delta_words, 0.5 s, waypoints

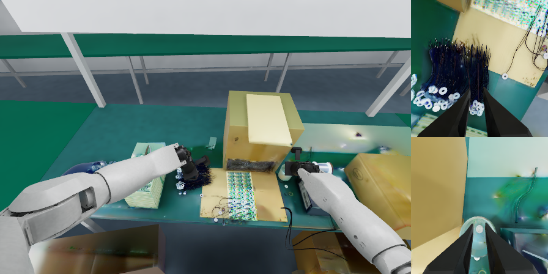R 428 797 541, 4 77 64, 100 0 -6, 22. L -57 798 486, 25 96 9, 33 1 -95, 24. Base. Camera 871, 0 73 69, 100 0 0

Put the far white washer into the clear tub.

R left 10 up 18 near 5 tipleft 1 L right 0 B500500500
